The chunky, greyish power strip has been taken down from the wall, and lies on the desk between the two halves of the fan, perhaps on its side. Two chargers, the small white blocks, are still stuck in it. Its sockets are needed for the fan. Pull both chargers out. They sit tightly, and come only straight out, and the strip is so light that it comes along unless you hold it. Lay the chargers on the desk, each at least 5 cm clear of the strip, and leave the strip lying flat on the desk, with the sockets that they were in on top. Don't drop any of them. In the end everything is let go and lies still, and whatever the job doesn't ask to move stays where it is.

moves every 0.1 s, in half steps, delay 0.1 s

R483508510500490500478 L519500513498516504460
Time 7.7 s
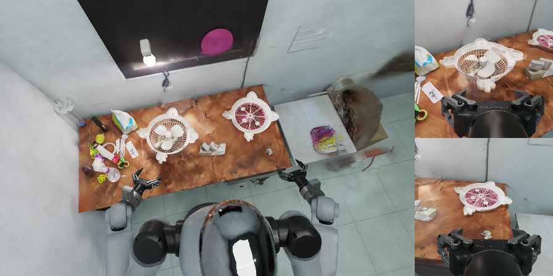C569 R595766319478555580596497529102e591729172 L425772311521560577597498475102e425720165

R462516520500480500478 L537502527495534511460
R442524532498468501484 L559504544495552516460e346476587
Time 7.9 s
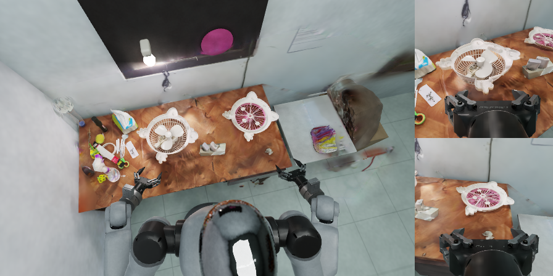C569 R592767320474555579594497533091e594730173 L427772313526561575595500468084e419720168

R429530539498460501500e610502566 L570506553493562517461e321460625
R426532544499456498500e618500580 L574506555491568519473
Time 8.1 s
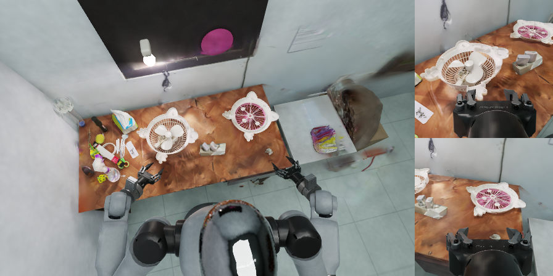C569 R586769324464555575590497544081e602731178 L434772318536564567586504450056e403717178

R425538540497458500500 L572506554491566521484
R426534541497458500500 L570506556491566521500
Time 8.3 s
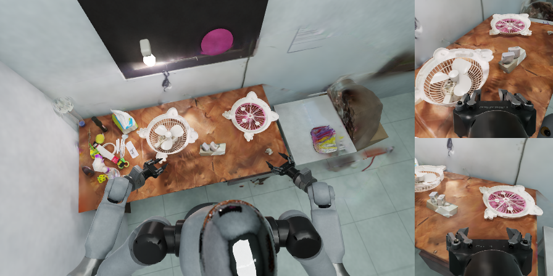C569 R578772328453555569582497558081e613731187 L442772323547569555571508430036e386712195

R426536541497458500500 L570506556491566519500e392328749
R428534544499458498500 L547508545493556517500e440242754
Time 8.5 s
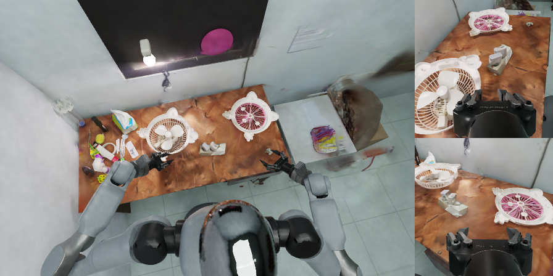C569 R570775332443556561572498569081e621733197 L451772329554573541551510414034e374700217

R459522525500474500500e545496576 L522514534493538517500
R460520527500476500500e539496581 L534518537492544520500
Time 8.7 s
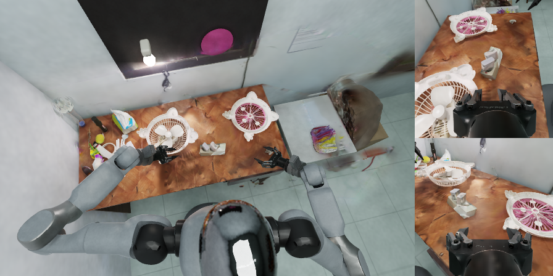C569 R564778336436556553563498578081e627734208 L456771333557577530534511407034e370676242

R441530531497466500500 L556516546491560521500
R429532542499458498500 L567506562494568522500
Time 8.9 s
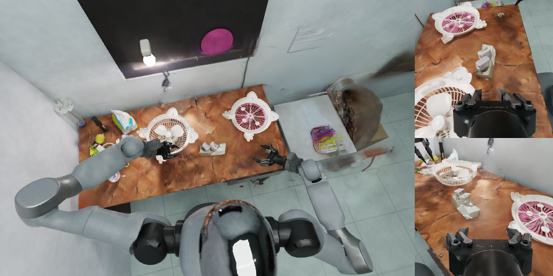C569 R559780338431556546555499584081e630734216 L461773336556581516516509402034e376658264

R430534546499458498500 L564506567495564521500
R430534546500460500500 L565506569495564521500
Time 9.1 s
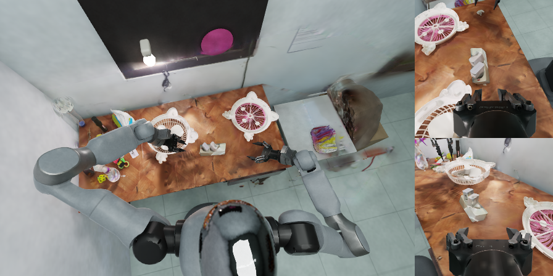C569 R551784342425556535541499591081e632736229 L468773341552586500490506401034e389651284

R428534547498460501500 L564506567495564521500
R427536543497460500500 L565506569494564519500
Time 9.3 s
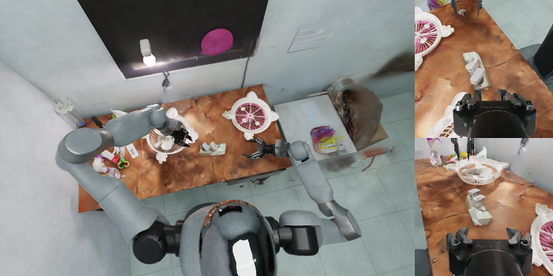C569 R544787346421556523527499596081e629740243 L475774347544589486466502406034e403649299

R426536541500462500500 L561514564494564519500
R425538532498464501500 L561520560495564521500
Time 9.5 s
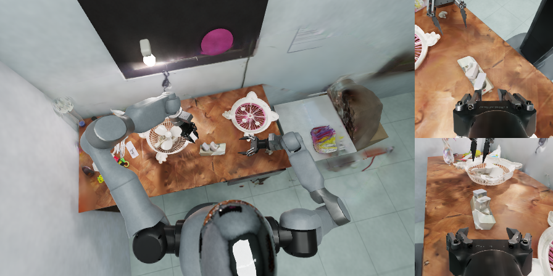C569 R536791349418557511513499599081e624743255 L482775352533591474444496417034e419652310

R437538519497472500500 L540540531497552517500e610566553
R450534509497480500500 L520554508498542511500e571564533
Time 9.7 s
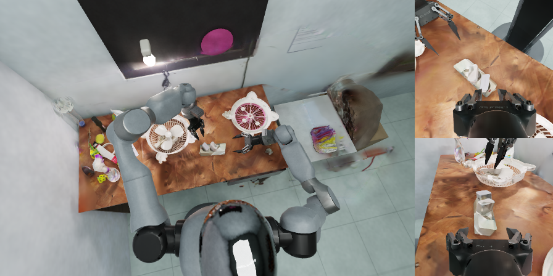C569 R529794352417556501501500600081e618745265 L488778356519592466427490432034e433657317

R476520500500490500500e491492531 L501540494497520507500
R492508499e507490513 L507512500498506501500
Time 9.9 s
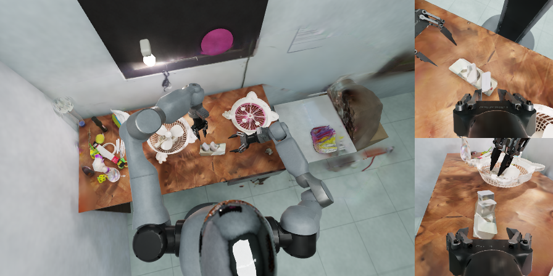C569 R524797352417556496495500600081e615746270 L489783355511592463420487442034e439662320

R506504501 L500496507
hold
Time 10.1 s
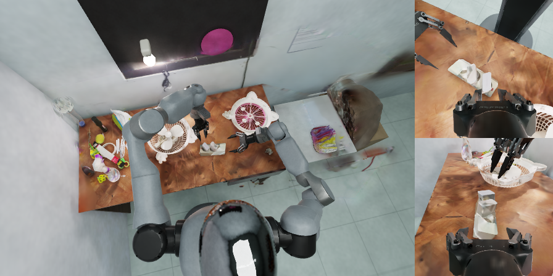C569 R524798352417556495494500600081e615745271 L489783356511592463419486442034e440663320

hold
hold
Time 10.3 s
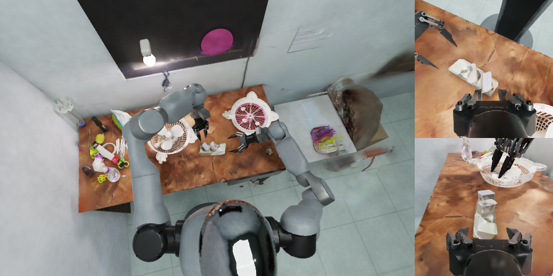C569 R524798352418556495494500600081e615745272 L489783356511592463419486442034e440664321

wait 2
R486514498499502498500 L507518493
R471526494 L513536483
R455536488 L516556474500498503500
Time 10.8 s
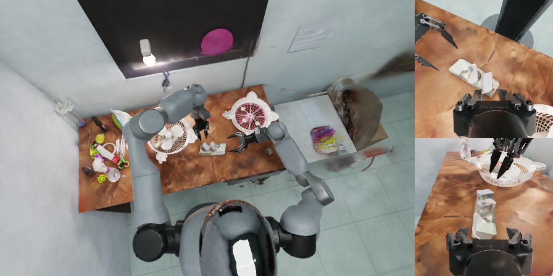C569 R522799353418557496495500600081e614745272 L490785355511592463419487442034e441665321

R447544489 L512566469
R451540491 L509562471e495540504
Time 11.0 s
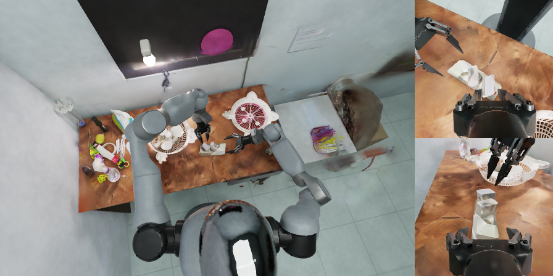C569 R518802352418557496495500600081e612747272 L492791353511592463420486442034e441667321

R457534492e484506509 L504554475e490540503
R472522496e493500507 L507534485
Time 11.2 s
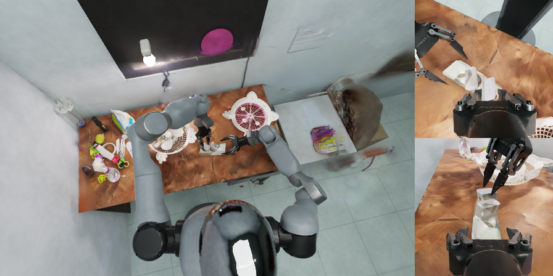C569 R513806351418557496495500600081e609748273 L492797350510592463420485442034e442671322

R482514496 L503522490
R493506500 L500508497
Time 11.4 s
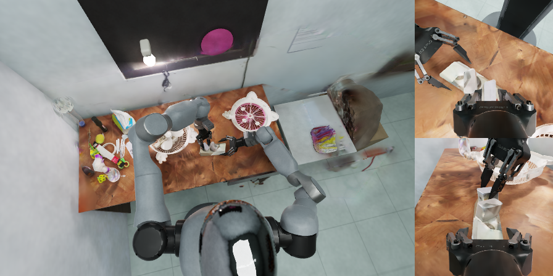C569 R510808351418557496495500600081e608749274 L493800349510592463420486442034e441673322

L499504498
hold
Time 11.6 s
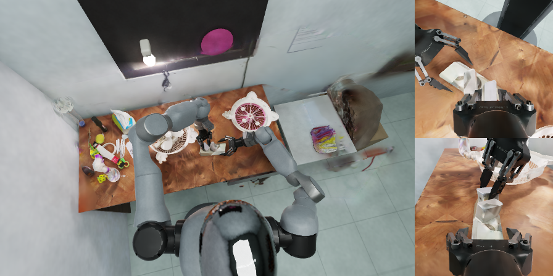C569 R509809351418557496495501600081e608749274 L493801348511592463420486442034e441674322

hold
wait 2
R500500497500500500460 L498500501500500500466
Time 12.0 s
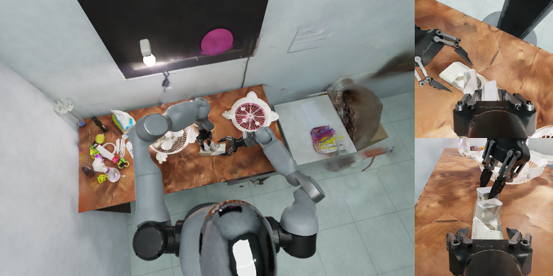C569 R510809351418557496495501600081e608749274 L493801348511592463420486442034e441674322

R500498497500500500460 L498500501500500500466
R500500497500500500460 L498500501500500500476
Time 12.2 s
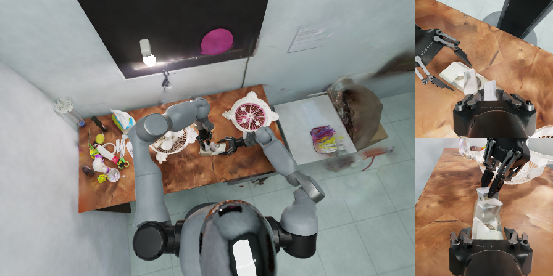C569 R509809351418557496495500600064e608749274 L493801348510592463420486442024e441674322

R500502497498500501460 L498500501500500500477
R500502497498500501460 L498500501500500500477
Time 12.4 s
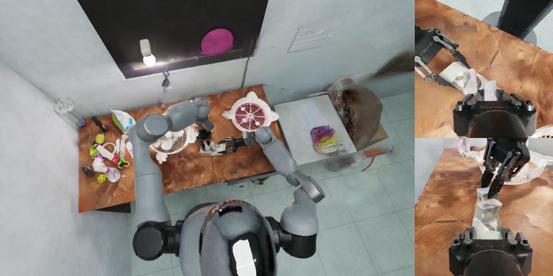C569 R509808351418557496495500600056e608749274 L493801348510592463420486442024e441674322

R500502497500500500460
R500502497 L498494501e486506498
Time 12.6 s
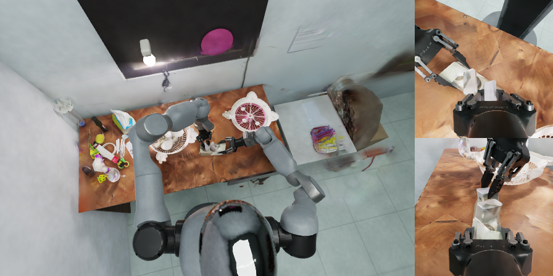C569 R509808351418557496495500600056e608749274 L493801348510592463420486442024e441674322

L498490501e483502497
L501476502
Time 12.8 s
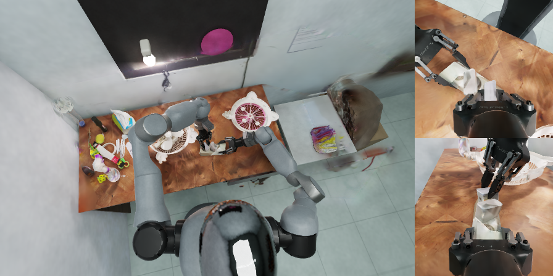C569 R509808351418557496495500600056e608749274 L493801348510592463420486442024e440674322

R503502498 L501464502
L501458504
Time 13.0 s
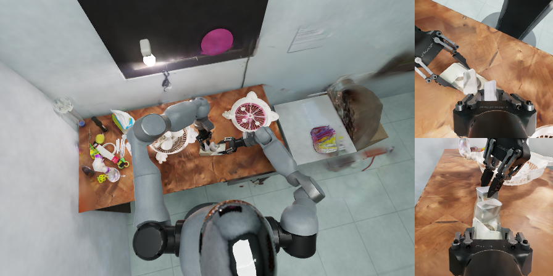C569 R509808351418556496495500600055e608749274 L493799348510592463420485442024e439674322

R502502499499502498460 L503464500
R502502499499502498460 L505480496
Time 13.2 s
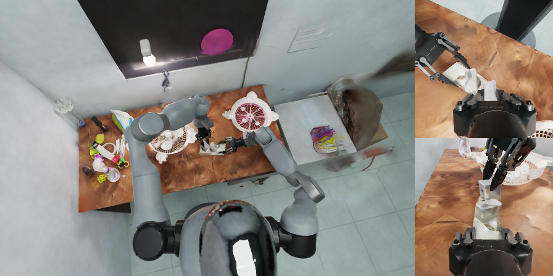C569 R509808351418557496495500600054e608749274 L493795349510592463420486442024e438671321

R502502499500500500460 L503490498
L503496498
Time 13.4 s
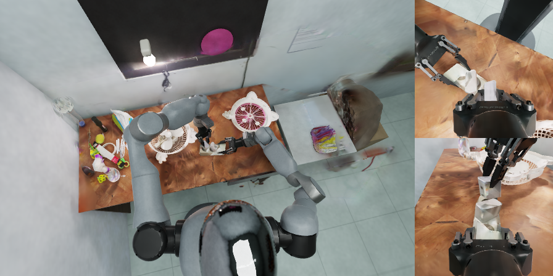C569 R509808351418557496495500600054e608749273 L493794349510592463420486442024e438670321

L503496498
L503496498
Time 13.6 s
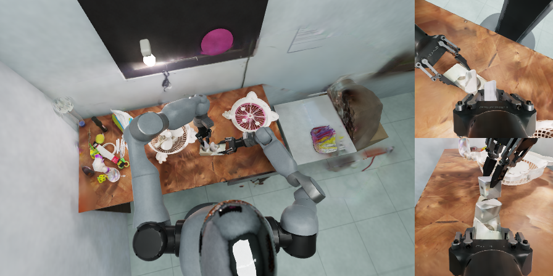C569 R509808351418556496495500600054e608749273 L493793349510592463420486442024e438670321

L503496498
L503496498
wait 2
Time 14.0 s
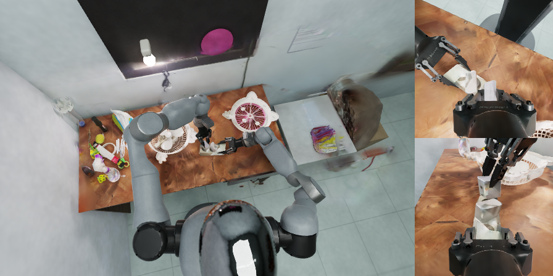C569 R509808351418556496495500600054e608749273 L493793349510592463420486442024e438670321

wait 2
L473504487506500501490
L447508474512500503490
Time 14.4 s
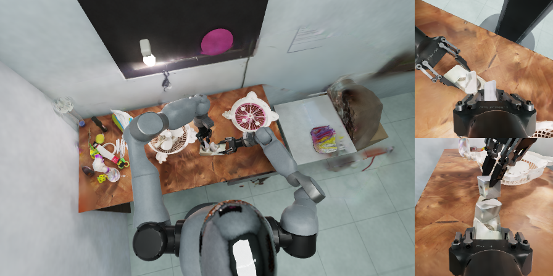C569 R509808351418556496495500600054e608749273 L493793348511593464420486442024e437669321

L412516453515500507490
L401520438516502505490
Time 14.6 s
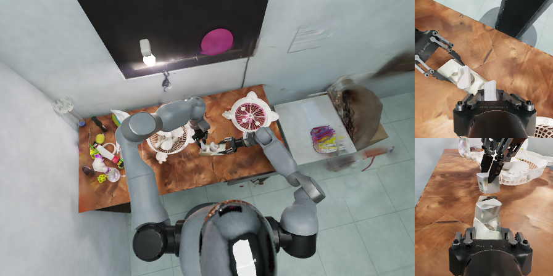C569 R509808351418556496495500600054e608749273 L486794347509595470421489440024e430665318

L395534433515502507490
L402546433514502505490e416496459
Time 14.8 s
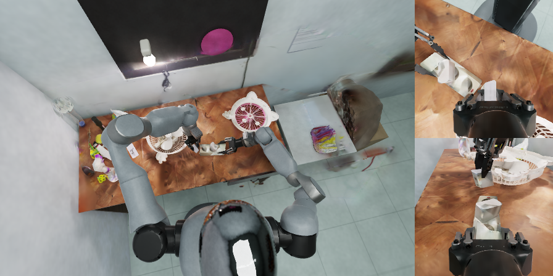C569 R509808351418556496495500600054e608749273 L475796342507597476421491440024e422662314

L415558438511502505490e430514464
L423562445510500503490
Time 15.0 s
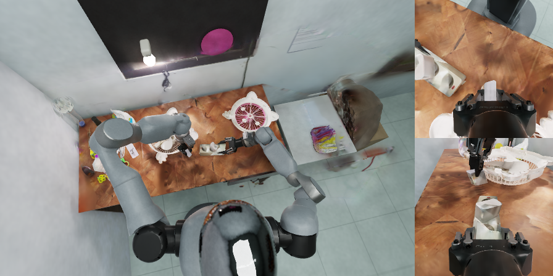C569 R509808351418556496495500600054e608749273 L465801337505598482421493440024e414661310

L456554460
L478542476
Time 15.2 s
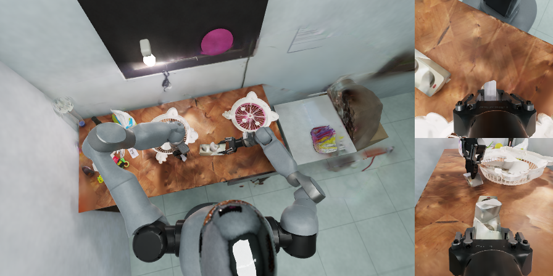C569 R509808351418556496495500600054e608749273 L458807333504599485421494439024e409663308

L496530495
L496524501
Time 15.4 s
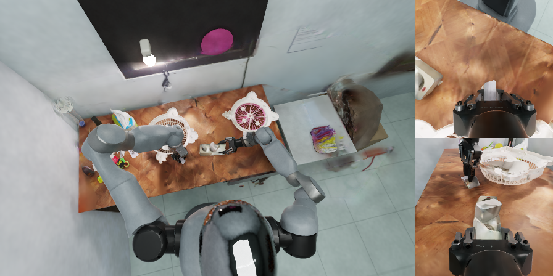C569 R509808351418556496495500600054e608749273 L457810331504599485421494439024e408665308

L500514500
L500506500
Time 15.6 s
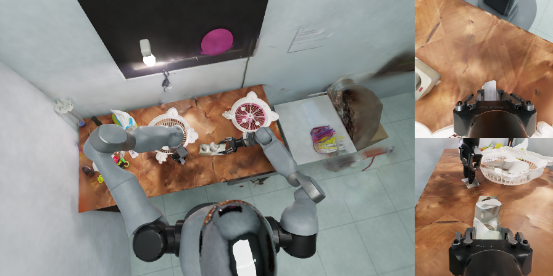C569 R509808351418556496495500600054e608749273 L457812331504599485421494439024e409666308

hold
hold
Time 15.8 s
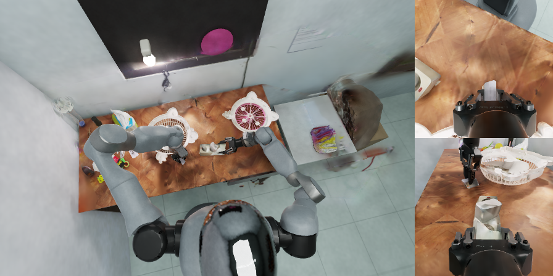C569 R509808351418556496495500600054e608749273 L457813331504599485421494439024e409666309

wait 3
L497502500501500502519
L497502500501500502519
L499482498500500500517
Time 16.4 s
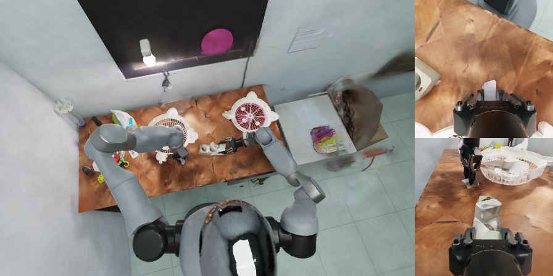C569 R509808351418556496495500600054e608749273 L456813331504599485421494439031e409666309

L501462502499500498505
L519438516497500500500
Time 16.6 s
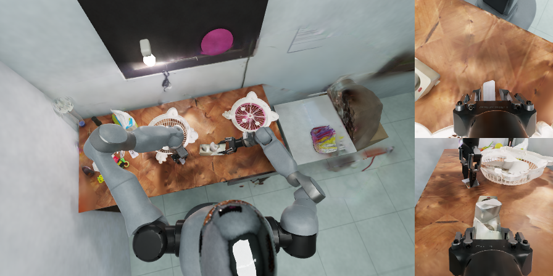C569 R509808351418556496495500600054e608749273 L456811331504599485421494439042e409665308

L539424523496500498500
L578426542492502496500
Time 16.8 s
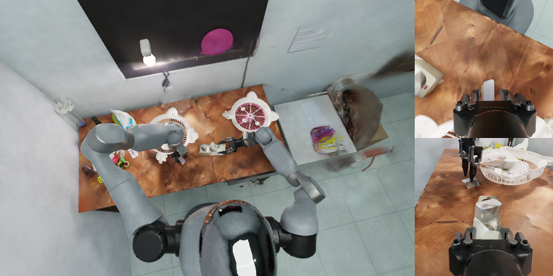C569 R509808351418556496495500600054e608749273 L458805332504598483421492439042e409662308

L595436552486500495500
L609448562486502495500
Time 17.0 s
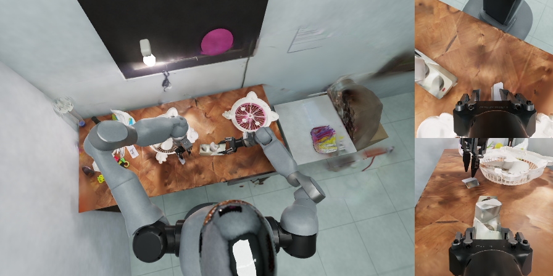C569 R509808351418556496495500600054e608749273 L467798335505597478421491440042e414660310

L607456566489500495500
L611474565489498495500
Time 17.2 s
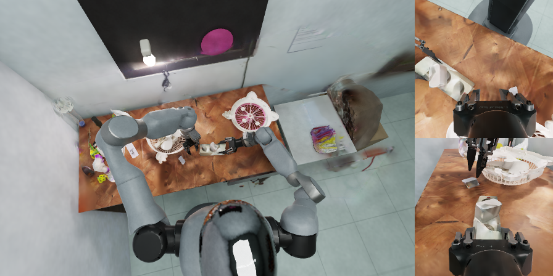C569 R509808351418556496495500600054e608749273 L478793340507596473420489441042e422661315

L612488569488498497500
L602508559488498497500e596574534
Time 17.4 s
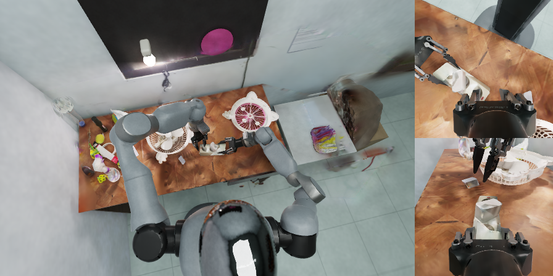C569 R509808351418556496495500600054e608749273 L489791346508594468420487442042e432665319

L596520554492498496500e594578523
L556540523
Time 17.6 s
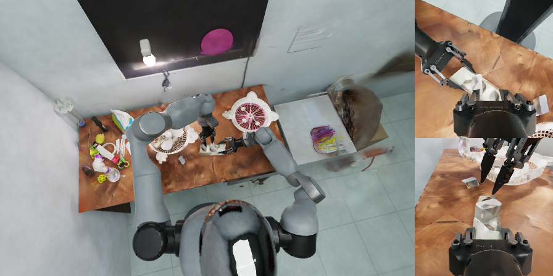C569 R509808351418556496495500600054e608749273 L499792350509593464419485443042e442672322

L524550500
L500540490
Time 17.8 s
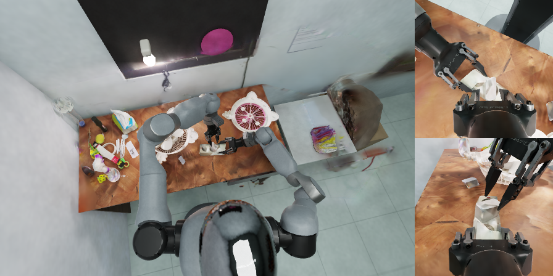C569 R509808351418556496495500600054e608749273 L505797352510592463420486442042e447678323

L500524490
L502508496
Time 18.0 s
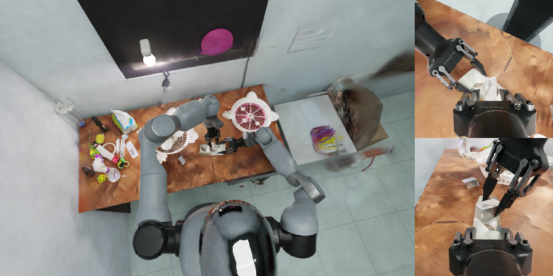C569 R509808351418556496495500600054e608749273 L505800351510592463420485442042e448680323

hold
hold
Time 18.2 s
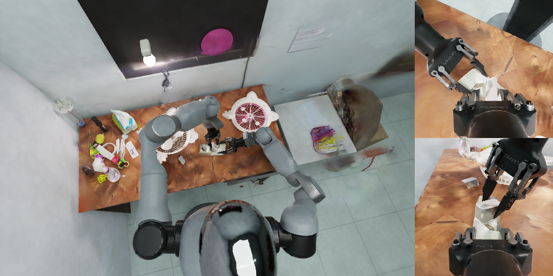C569 R509808351418556496495500600054e608749273 L505801351510592463420486442042e448680323

hold
hold
L499498498500500500460
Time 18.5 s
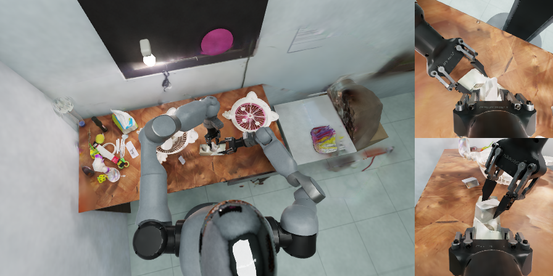C569 R509808351418556496495500600054e608749273 L505801350510592463420485442042e448680323

L496498498500500500460
L496498501500500500469
